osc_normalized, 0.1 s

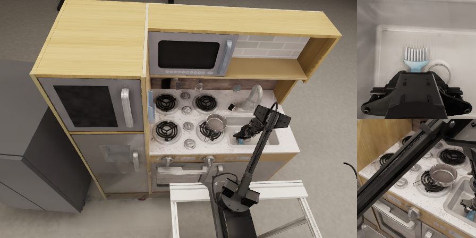R 343 -175 19, 30 2 -95, 1 -100 -2, 29. Camera -194 257 940, 58 -11 -81, -9 -99 8

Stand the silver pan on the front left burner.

[-0.013, 0.012, 0.097, 0.006, 0.029, -0.001, -0.17]
